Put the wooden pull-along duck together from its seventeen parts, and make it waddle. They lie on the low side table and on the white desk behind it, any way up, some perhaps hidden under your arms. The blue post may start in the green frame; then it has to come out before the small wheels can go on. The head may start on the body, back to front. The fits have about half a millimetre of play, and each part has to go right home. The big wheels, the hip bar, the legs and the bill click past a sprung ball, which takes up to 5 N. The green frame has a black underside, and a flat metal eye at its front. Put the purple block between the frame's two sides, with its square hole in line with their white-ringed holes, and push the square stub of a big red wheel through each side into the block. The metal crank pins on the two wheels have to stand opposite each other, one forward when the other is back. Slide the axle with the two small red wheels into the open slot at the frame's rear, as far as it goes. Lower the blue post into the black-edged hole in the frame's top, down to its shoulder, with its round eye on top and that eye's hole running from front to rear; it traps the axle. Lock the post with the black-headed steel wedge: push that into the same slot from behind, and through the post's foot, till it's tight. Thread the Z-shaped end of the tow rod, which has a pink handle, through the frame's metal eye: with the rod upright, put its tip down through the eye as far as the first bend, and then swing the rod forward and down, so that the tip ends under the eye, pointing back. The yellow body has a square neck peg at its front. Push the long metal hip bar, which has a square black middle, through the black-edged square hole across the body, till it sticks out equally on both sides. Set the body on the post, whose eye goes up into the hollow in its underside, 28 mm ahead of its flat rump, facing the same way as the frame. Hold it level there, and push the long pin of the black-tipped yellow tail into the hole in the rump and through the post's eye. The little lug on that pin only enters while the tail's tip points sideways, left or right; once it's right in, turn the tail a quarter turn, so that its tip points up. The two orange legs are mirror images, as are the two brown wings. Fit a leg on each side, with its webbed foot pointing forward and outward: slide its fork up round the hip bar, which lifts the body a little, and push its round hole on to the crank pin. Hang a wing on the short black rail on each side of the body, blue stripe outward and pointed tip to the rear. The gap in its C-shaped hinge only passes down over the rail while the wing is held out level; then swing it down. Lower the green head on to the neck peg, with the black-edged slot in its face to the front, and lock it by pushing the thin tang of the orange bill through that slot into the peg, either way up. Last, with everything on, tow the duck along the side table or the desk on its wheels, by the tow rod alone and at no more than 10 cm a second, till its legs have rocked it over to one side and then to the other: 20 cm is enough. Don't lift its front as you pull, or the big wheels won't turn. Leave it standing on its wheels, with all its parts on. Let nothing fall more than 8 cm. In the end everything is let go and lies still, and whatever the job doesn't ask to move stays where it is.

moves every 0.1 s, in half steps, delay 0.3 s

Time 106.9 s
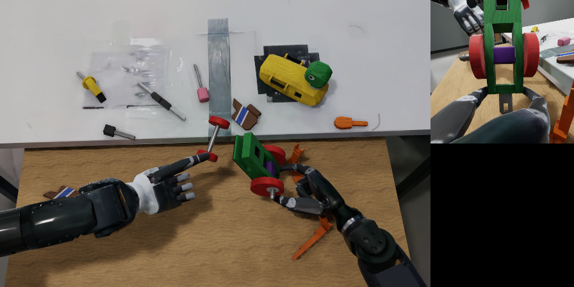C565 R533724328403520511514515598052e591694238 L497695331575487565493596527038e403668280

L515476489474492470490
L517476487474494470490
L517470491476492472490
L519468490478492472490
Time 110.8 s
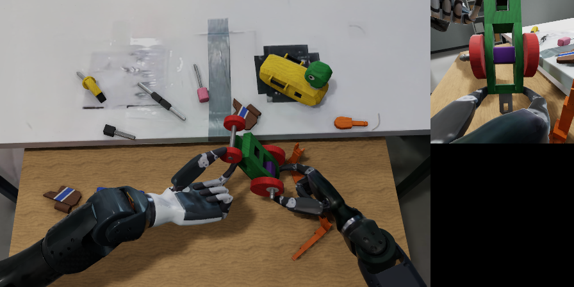C565 R533724328403520511514515598052e591694238 L508685327554486583545588486038e416692268

hold
hold
L504504498
L506510496
L508512495
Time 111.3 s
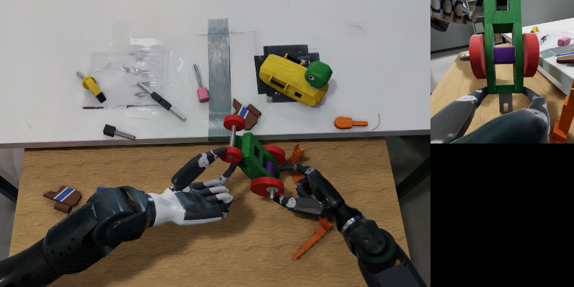C565 R533724328403520511514515598052e591694238 L508685327554485583545588486038e416692268

L508514495
L508514497
L508514497
L506512498
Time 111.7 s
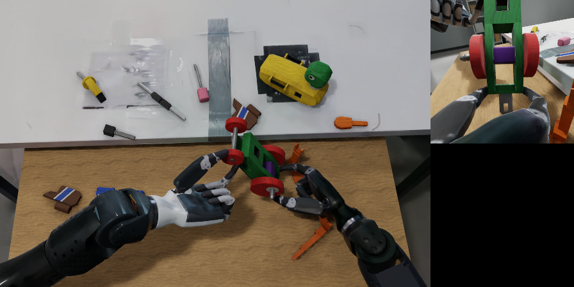C565 R533724328403520511514515598052e591694238 L509687326554485583545588486038e417693268

L508512497
L508514497
L508514497
L504510498
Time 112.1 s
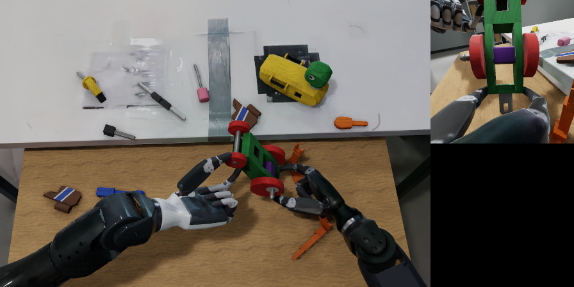C565 R534724328403520511514515598052e591694238 L510689326554485583546588486038e418694267

L502504500
hold
hold
hold
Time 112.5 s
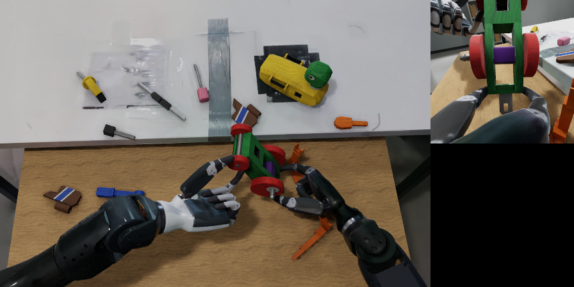C565 R534724328403520511514515598052e591694238 L511691326554486583545588486038e419695266

L500500500500502502516
L500500500500500502516
L500500500500500500513
L500502500500500500505
L500500500
hold
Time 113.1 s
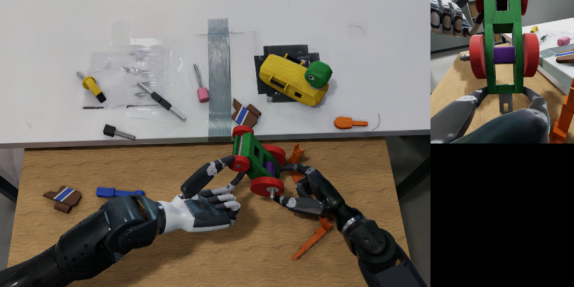C565 R534724328403520511514515598052e591694238 L511691325554486583545588486043e418695266

hold
L491502493
L487504485
L485504481
L487506487
L489506489
L489506491
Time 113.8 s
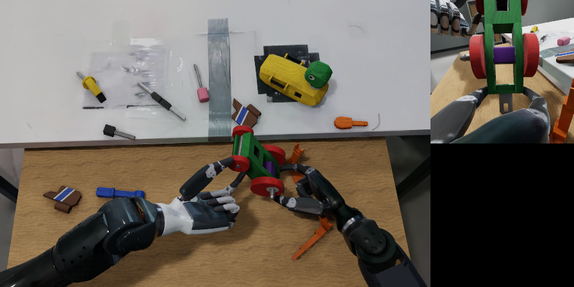C565 R534724328403520511514515598052e591694238 L511691324555485583545588486043e418695265

L487506489
L485506487
L487506489
L492504495
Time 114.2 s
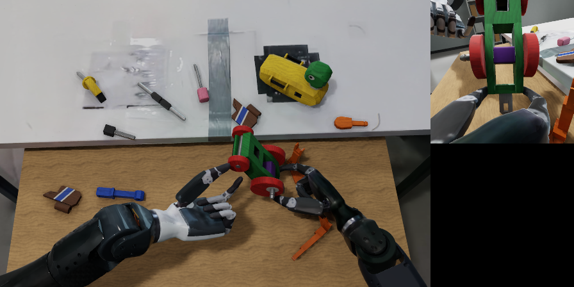C565 R534724328403520511514515598052e591694238 L509692321555485582545588486043e416696263

L494504498
L496502500
L496502500
L496502502
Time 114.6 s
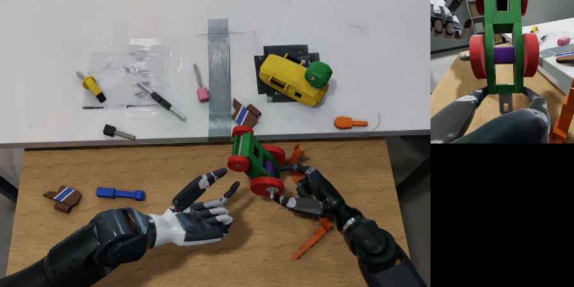C565 R534724328403520511514515598052e591694238 L508692320555485582545588486043e414696262

L496502502
L496502500
hold
Le506506496
Le508506495
hold
L504500498
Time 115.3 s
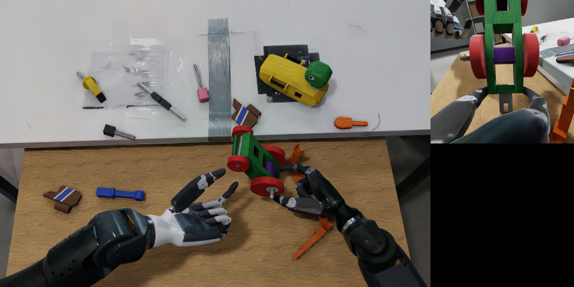C565 R534724328403520511514515598052e591694238 L507692320555486583545588486043e414696261

hold
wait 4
L504504502498500496507
L506508504497498490507
L506508504497498490505
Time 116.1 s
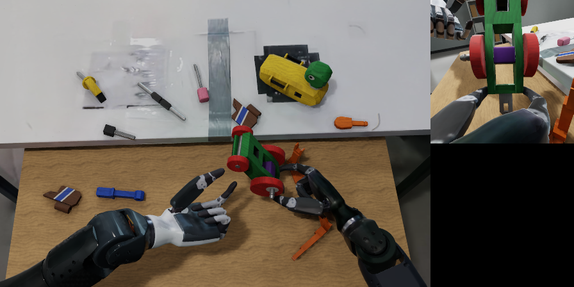C565 R534724328403520511514515598052e591694238 L507693320554486583545588486043e415697261

L502508502498500494500
hold
hold
hold
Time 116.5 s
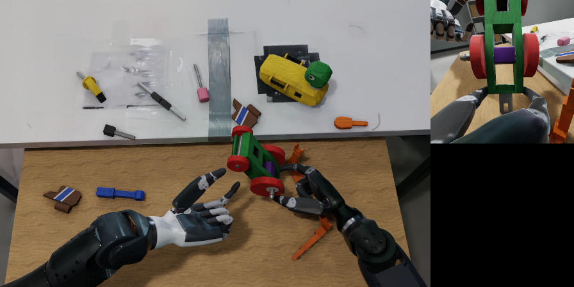C565 R534724328403520511514515598052e591694238 L508694320553484583548586485047e416698259

hold
hold
hold
L509494515495500490500
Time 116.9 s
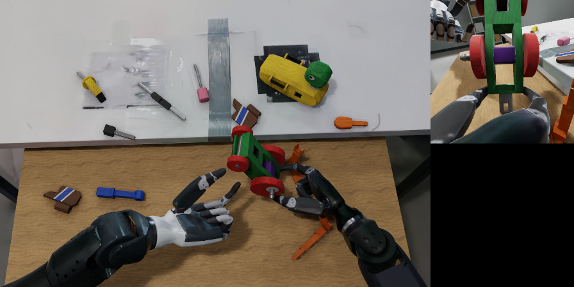C565 R534724328403520511514515598052e591694238 L508694320553484583549586485047e416698259

L519490533490500479500
L519490535493500485500
L516492527
L511490513e522504504
L508492505e516506499
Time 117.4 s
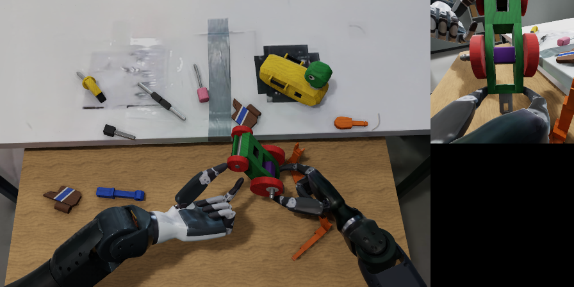C565 R534724328403520511514515598052e591694238 L509694323552484584556581481047e418699260

L506496502502500498460
L504500500500500500460
L502502500500500502466
L500500500500500502466
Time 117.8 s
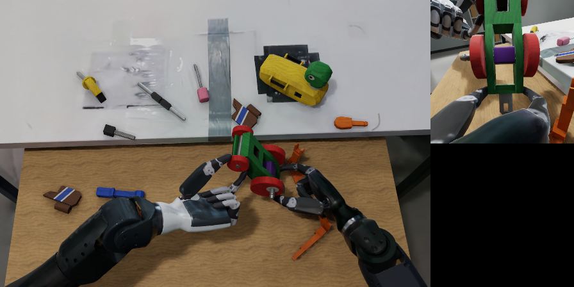C565 R534724328403520511514515598052e591694238 L511692326552483584558580481043e421699261

L502500500500500500466
L498500500
L496498500
L496496500
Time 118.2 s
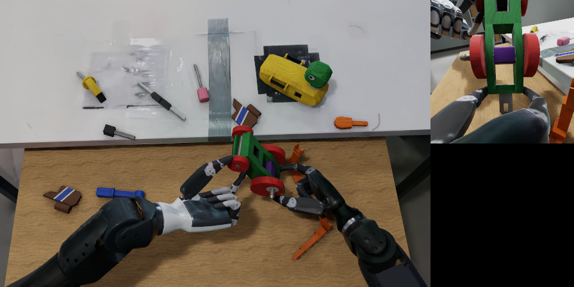C565 R534724328403520511514515598052e591694238 L511692326552482584557580481039e421699261

L494496502
L496498502500500502517
L496498502500500502517
L498498500500500502513e504504496
L496498502500500500505e504504496
L498496502
hold
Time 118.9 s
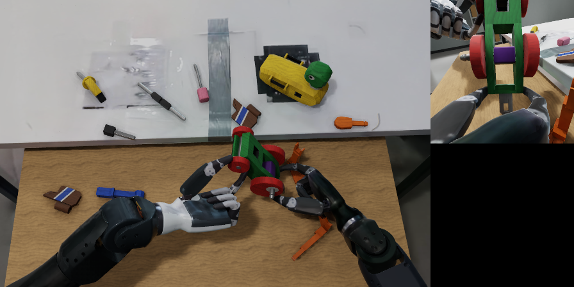C565 R534724328403520511514515598052e591694238 L511692326552483583557580480044e421699261

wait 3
L493502492
L489504485
L486506481
L491508485
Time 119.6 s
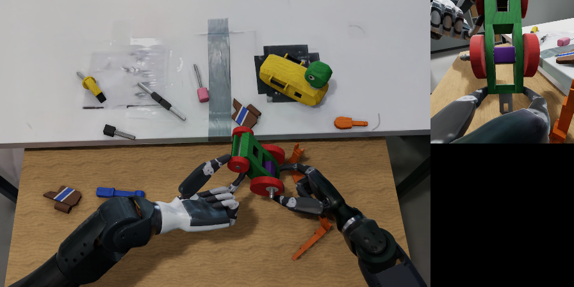C565 R534723328403520511514515598052e591694239 L510692326552484584557580480045e421700260

L491508487
L491508485
L491510483
L491510483
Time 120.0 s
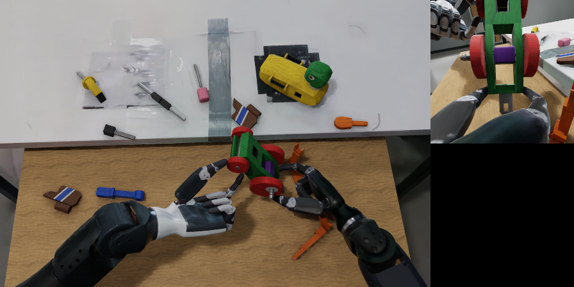C565 R533723328403520511514515598052e591694239 L509692324552483584558579481045e420701258

L493508485
L495508490
L498508496
L500506498
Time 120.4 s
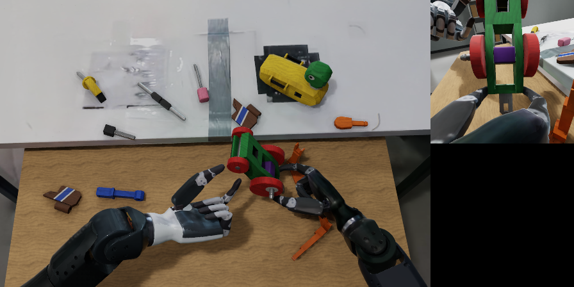C565 R534723328403520511514515598052e591694239 L508692321552482583558579481045e418701256

L500506498
L500506496
L500504496
L500504498
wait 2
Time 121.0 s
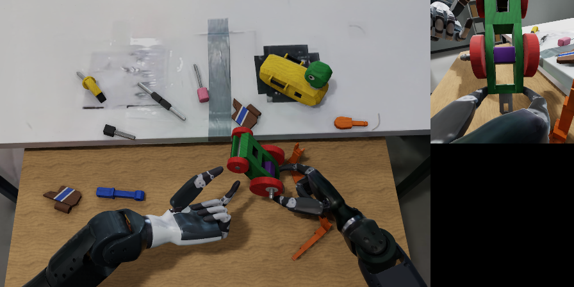C565 R534724328403520511514515598052e591694239 L507693320552482583557580481045e418701255

L504506498496500494506
L506510500493502490506
L510514497489504487505
L508510497493502490500
L506502500498500494500e517512489
L504498500e513510491
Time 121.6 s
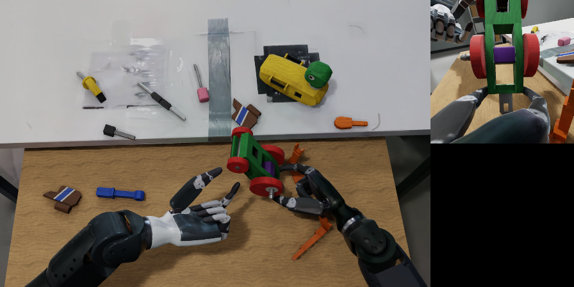C565 R534724328403520511514515598052e591694239 L507694320552483584560577478047e418702254

L504498498
L504500498
hold
hold
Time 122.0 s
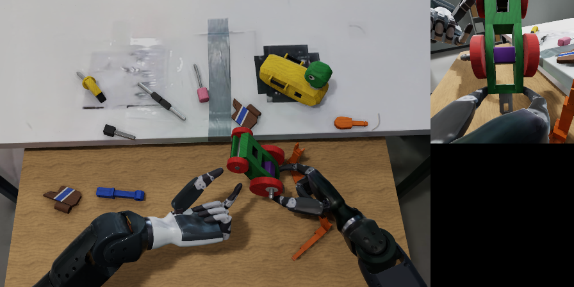C565 R534724328403520511514515598052e591694239 L508695320552483584562575477048e419703253

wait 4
L509494515494504496500
L516488531487506491500
L519484535493504492500
L516482529e530498520
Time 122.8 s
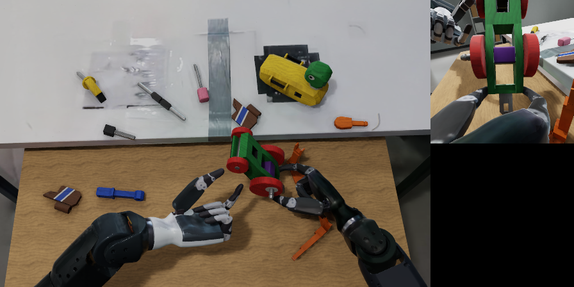C565 R534724328403520511514515598052e591694239 L508695320552484584563574475048e420703253

L511490515e523502506
L506492506
L502496502500498498460
L500496502500498500460
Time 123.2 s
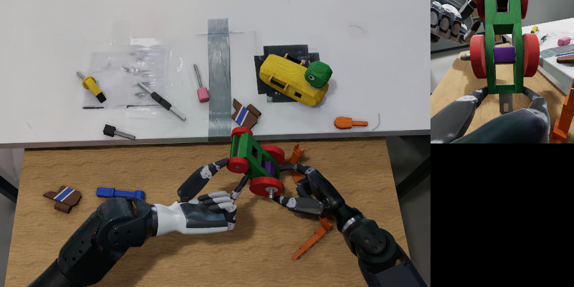C565 R534724328403520511514515598052e591694239 L511694325554486583564571470048e424702257

L496494504500498500465
L498494504502500500465
L498498502500500500465
L500502502
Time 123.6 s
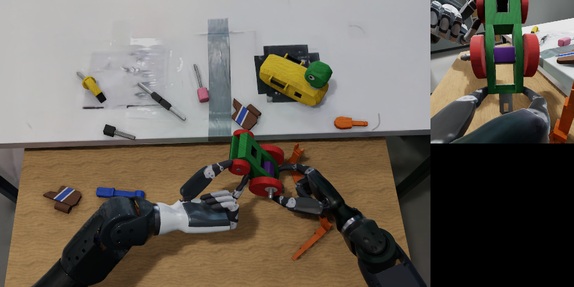C565 R533723328403520511514515598052e591694239 L511694325554487583564570470040e425703257

L502504500
L504506498
L504506498
L502504498500500500517
L502504500500500500517
L502502500500500500514
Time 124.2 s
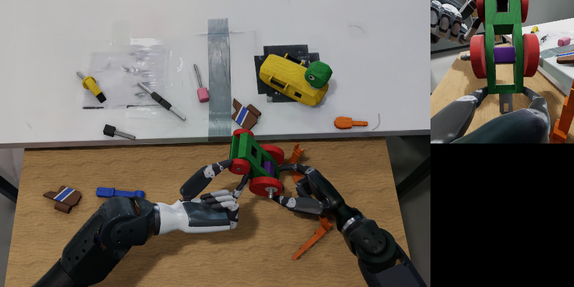C565 R533724328403520511514515598052e591694239 L511694325554486583564570470040e425703257

L502502498500500500505
hold
hold
hold
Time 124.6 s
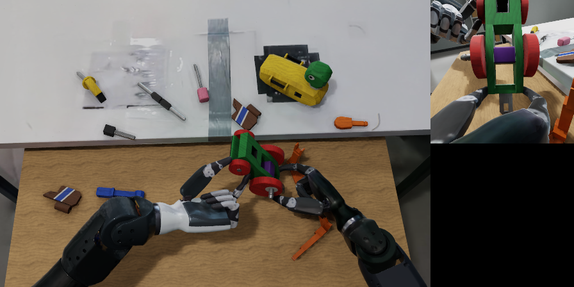C565 R534724328403520511514515598052e591694239 L511694325553486583565570470045e425703257

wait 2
L491502493
L485502485
L483504483
L485506489e495508482
L487506491e497508482
L489506489
L493506483
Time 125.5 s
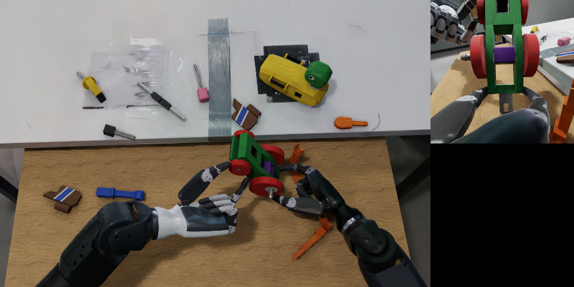C565 R534724328403520511514515598052e591694239 L510694323554486583565570470045e424704255

L491506485
L491506487
L491506493
L494506496
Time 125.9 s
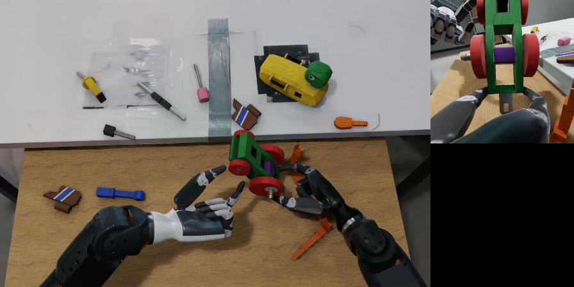C565 R534724328403520511514515598052e591694239 L509695321553486583565570470045e424705253

L494504500
L496504500
L496504500
hold
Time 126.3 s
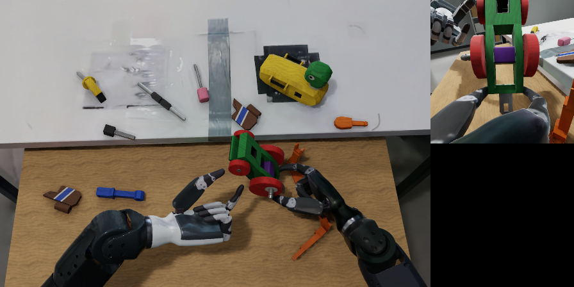C565 R533724328403520511514515598052e591694239 L508695320553486583565570470045e423705251

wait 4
L504504498509496509500
L508508497518494521500
L510502495511498513500
L512502495511498513505
L510506499515494519505
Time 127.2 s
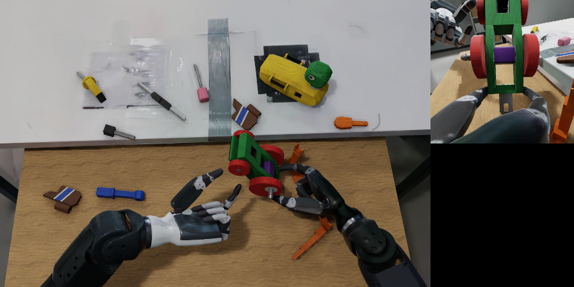C565 R533724328403520511514515598052e591694239 L507696320553485584561575475046e422705251

L510502497511498511500e493492513
L510496495e493492511
L504494500
L500494504
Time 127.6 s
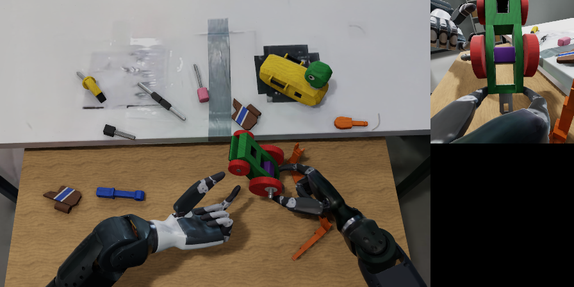C565 R533724328403520511514515598052e591694239 L508698320552484584553584484047e422705251

L500494504
L500494504
L500496502
hold
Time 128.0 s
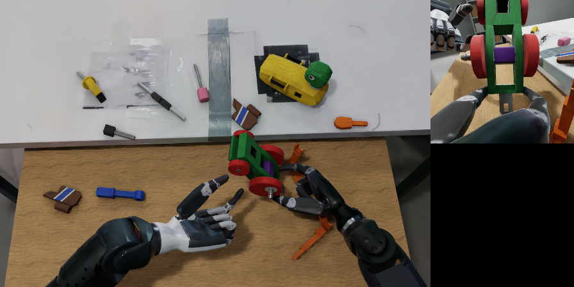C565 R533724328403520511514515598052e591694239 L509698319553483583552584484047e422704252

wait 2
L507494517494502496500
L515488533487506493500
L515488537494504496500
L514488529
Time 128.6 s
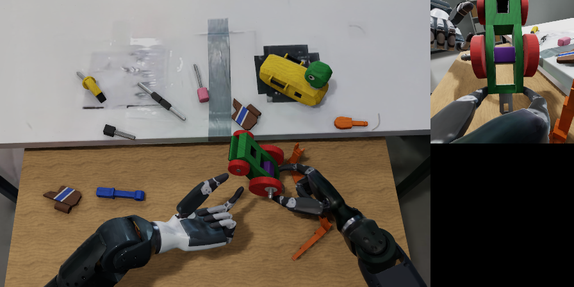C565 R533724328403520511514515598052e591694239 L510697319553483583553583483047e422704253

L513494511
L508498501
L506500496500502500460e496496506
L506500496500502500460e496496506
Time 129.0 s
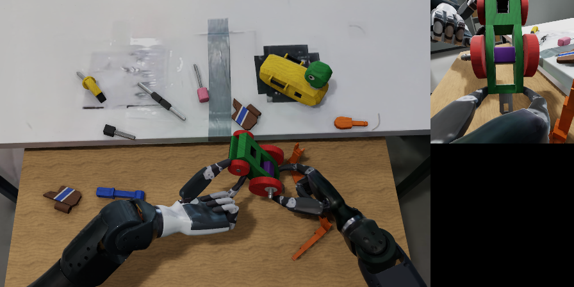C565 R533724328403520511514515598052e591694239 L511696325553486584554581479047e424702258

L504500498500502500466
L502502498498502500466
L502500498500502500466
L500496498
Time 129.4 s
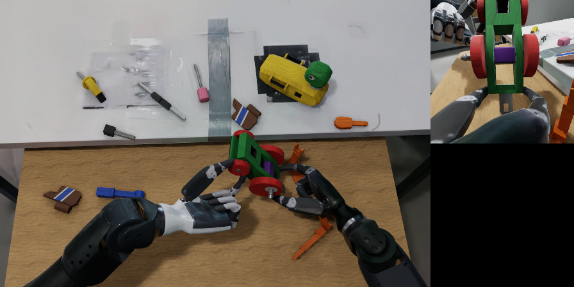C565 R534724328403520511514515598052e591694238 L512696326553485583555581479039e424701259

L496494500
L494494502
L492494503
L494496500500500500517
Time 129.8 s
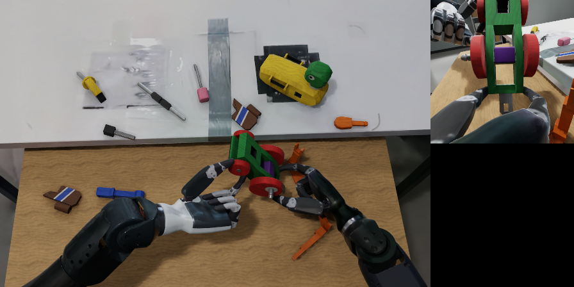C565 R534724328403520511514515598052e591694238 L512696326554486583555581479039e424701259

L496496500500498500517
L498496500500498500514
L498498500500500500505
hold
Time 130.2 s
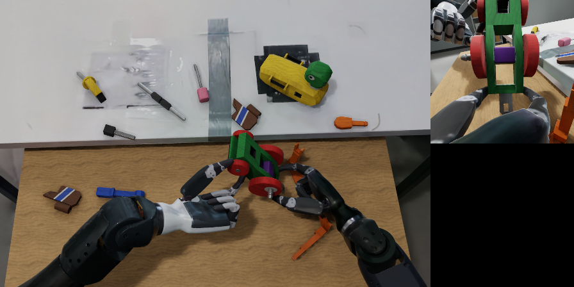C565 R533723328403520511514515598052e591694239 L511695326554486583554581479041e423701260

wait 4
L491504493
L487506485
L485506481
L489506487
L491506489
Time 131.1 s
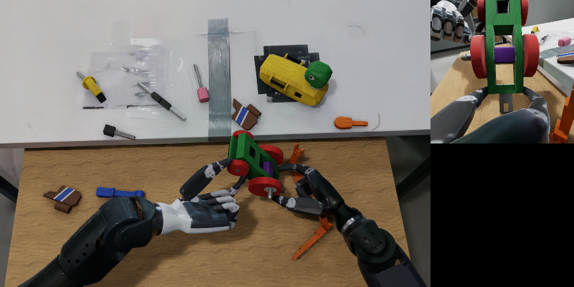C565 R533724328402520510513515598052e591694239 L511694325554486583554581479045e423701259

L491506487
L491506485e481498491
L491506485e481498491
L491506487
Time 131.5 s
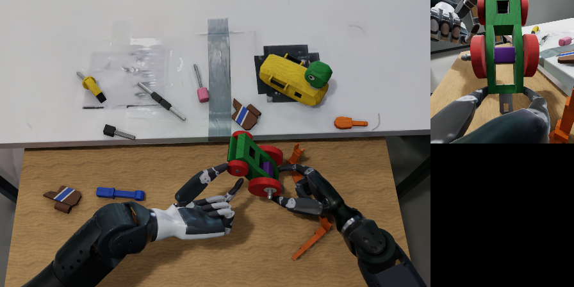C565 R533724328402520510513515598052e591694239 L509695322555485583554581479045e420701257

L495504490
L498504496
L500504498
hold
